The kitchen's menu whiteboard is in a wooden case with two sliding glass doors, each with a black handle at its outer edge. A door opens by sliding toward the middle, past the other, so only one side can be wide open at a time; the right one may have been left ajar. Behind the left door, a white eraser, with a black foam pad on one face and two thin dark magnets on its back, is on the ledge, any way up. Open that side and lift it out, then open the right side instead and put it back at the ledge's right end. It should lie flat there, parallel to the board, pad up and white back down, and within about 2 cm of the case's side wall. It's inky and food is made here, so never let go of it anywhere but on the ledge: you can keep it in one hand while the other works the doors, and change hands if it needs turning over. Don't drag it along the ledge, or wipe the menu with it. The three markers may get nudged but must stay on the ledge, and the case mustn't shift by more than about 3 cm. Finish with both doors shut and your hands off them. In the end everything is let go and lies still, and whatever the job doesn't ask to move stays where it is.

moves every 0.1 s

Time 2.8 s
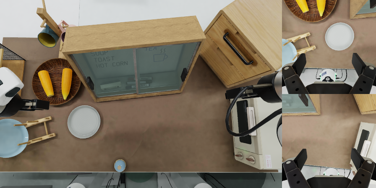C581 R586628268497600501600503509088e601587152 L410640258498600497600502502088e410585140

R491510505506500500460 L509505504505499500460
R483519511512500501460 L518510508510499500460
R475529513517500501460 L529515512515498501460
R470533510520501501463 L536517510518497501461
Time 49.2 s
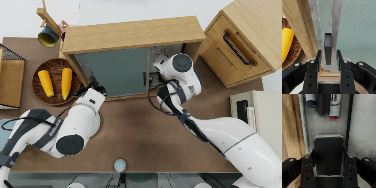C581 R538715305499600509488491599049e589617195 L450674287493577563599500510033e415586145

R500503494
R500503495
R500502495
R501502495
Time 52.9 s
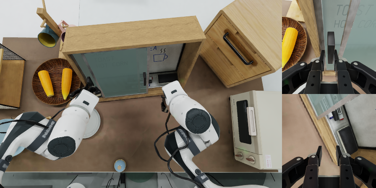C581 R533686278491593535535470589032e594589156 L445674286494577564599499510020e414585142

R474469510507522514500 L498489491500499501513
R475469510508522514500 L501484487500499501513
R476468511508522513500 L509481485
R476468511508523513500 L511474478498500501540
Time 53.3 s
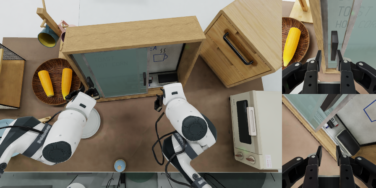C581 R528682279488591540556473578032e593589155 L444671284494577564599499511033e414585139

R476468511508523513500 L512467472496500500540
R476468512508522513500 L516465468491501499540
R477468512508522513500 L517466467486501499540
R477467513508522513500 L517469470484502498530
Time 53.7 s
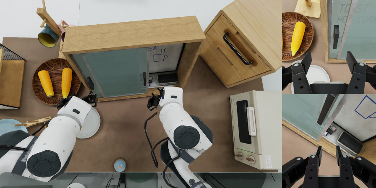C581 R522678279488587549579479558032e592588154 L443661273493582557599500513077e412585127

R477467514508522513500 L519471477484502498518
R481470514507516510500 L519480489488502499505
R481469515507516510500 L519489498493502499500
R481469516507517510500 L518496504496502500500
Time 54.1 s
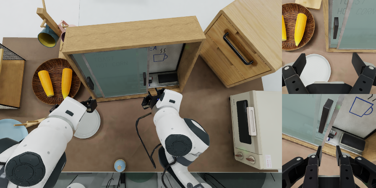C581 R519675279489584553589485542032e592588154 L443655268494587549599500512088e410585123

R483471516506513508500 L517500506497502500500
R483472516506513508500 L517500507497501500500
R484474516505512507500 L517499507
R485475516505512506500 L516498508
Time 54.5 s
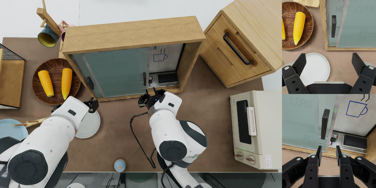C581 R515672280490580559596493527032e591588153 L445655267494588547599501511088e411585124

R485476516504511505500 L511498508
R485477516504510505500 L506499506
R485478517504510505500 L501500504
R485478517504510505500 L499499501
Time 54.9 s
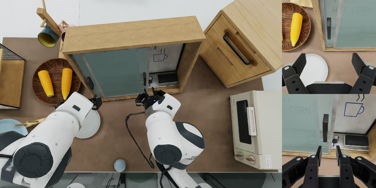C581 R513669280491579561598498517032e591588153 L448655269495589546599501510088e411585127

R486480517504508503500 L499499498
R488481516504505502500 L499499497
R490483516503502501500 L499499497
R491484516 L499499497
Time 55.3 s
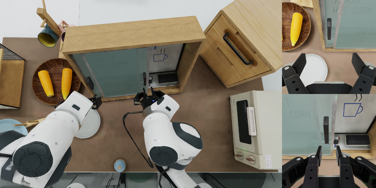C581 R512668281493578562599501511032e590589154 L448655270495589546599500511088e411585128

R492484516 L499499497
R491484515 L499499497
R491485513 L499499497
R492486510 L499500497
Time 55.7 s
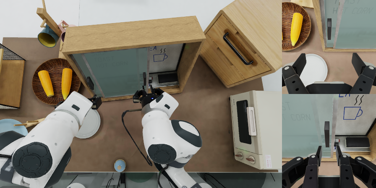C581 R511667283493577563599500511032e590589155 L448655270495589546599500511088e411585127

R495490507 L499501498
R497494504 L499502498
R499497501 L499502498
L500502499
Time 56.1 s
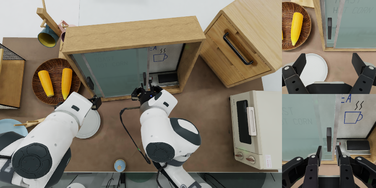C581 R510664285493577564599500511032e589590156 L447655269495589546599500511088e411585127

R501500498
R501501498
R501500498
R502500498
R502500498
R502500499
R502500499
R502500499
R502500499
R501507504
R501513509
R499519514
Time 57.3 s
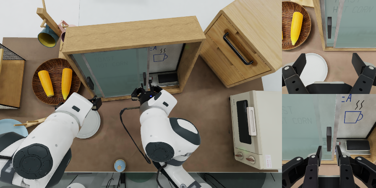C581 R510665285493577564599500511032e589590157 L448655269495589546599500511088e411585127

R497523519
R495524523
R492522526
R491515522
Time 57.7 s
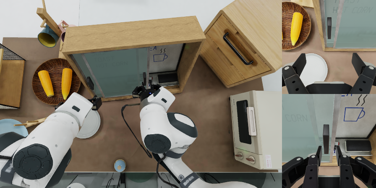C581 R511672288495578563599498510032e588592161 L448655269495589546599500511088e411585127

R491508517
R492502512502500503500
R493498509502500502500
R494497508502500502487
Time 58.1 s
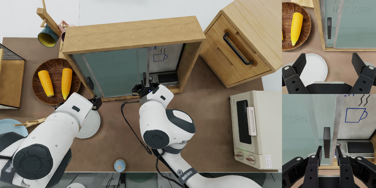C581 R510674291495577563599498510032e587593164 L448655269495589546599500511088e411585127

R495499506501500502487
R496501504500500502488
R497502502
R498501500
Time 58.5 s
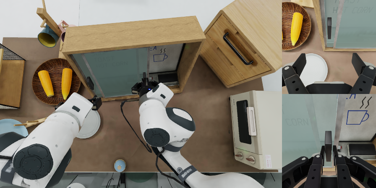C581 R509674293493577564599500510019e587594165 L448655269495589546599500511088e411585127

R498500499
hold
hold
hold
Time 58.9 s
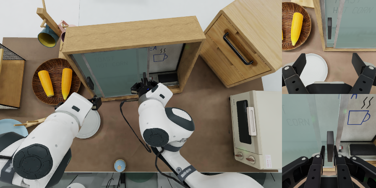C581 R509674293493577564599500511019e587594166 L447655269495589546599500511088e411585127

R502500499
R507500500
R512500500
R522500501
R531500500
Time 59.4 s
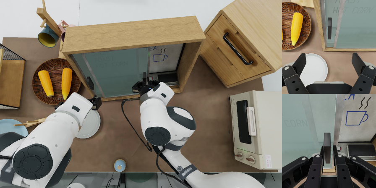C581 R510674294493576564600501510019e587594165 L447655269495589546599500511088e411585127

R544500500
R556500500
R548499498
R550498496
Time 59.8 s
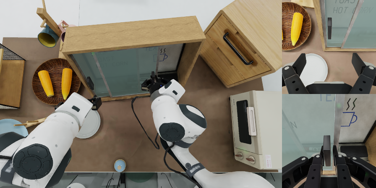C581 R520675296493576564600502509019e590593164 L447655269495589546599500511088e411585127

R551498495
R541498493
R546498494
R550498494
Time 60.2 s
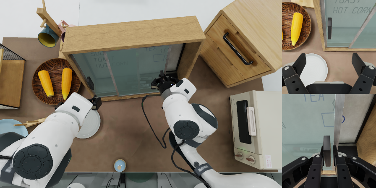C581 R531675298493576564600502509019e593591162 L447655269495589546599500511088e411585127

R541498493
R546498494
R549498494
R540498493
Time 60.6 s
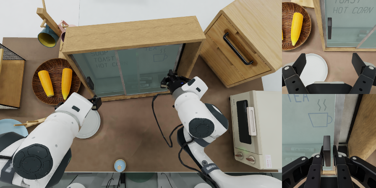C581 R540675299493577564600502509019e595590160 L447655269495589546599500511088e411585127

R542498493
R543498493
R540498493
R537498492
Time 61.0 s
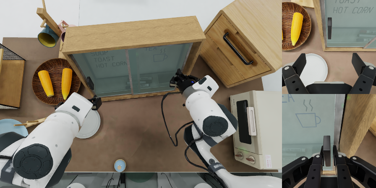C581 R551675300493577564600502509019e597589158 L448655269495589546599500511088e411585127

R532498492
R528498491
R522498491
R517498490
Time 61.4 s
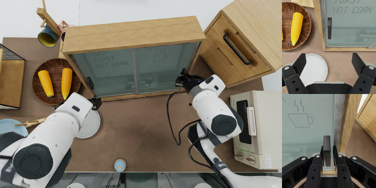C581 R556675301493577564600502509019e598589157 L448655269495589546599500511088e411585127

R513498490
R511498489
R510498490
R510498490
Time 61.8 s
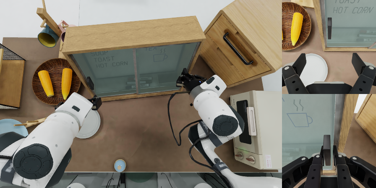C581 R557674300492577564600502510020e598589156 L448655269495589546599500511088e411585127

R507494487500499498513
R505489484500500498513
R503484482500500498512
R497482480
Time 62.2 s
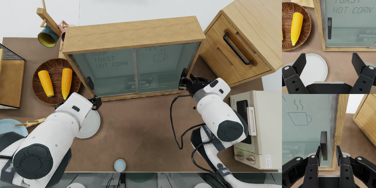C581 R559671297493576565599501510033e599587152 L448655269495589546599500511088e411585127

R495476474497500499540
R496471470495500499540
R497468467490500498540
R496467465486500497540
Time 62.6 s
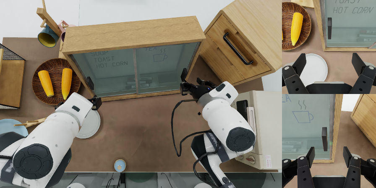C581 R560663289494579560600500509067e599585143 L448655269495589546599500511088e411585127

R494469468484499498527
R493470473483499498514
R492480485488498499500
R492489496493498499500
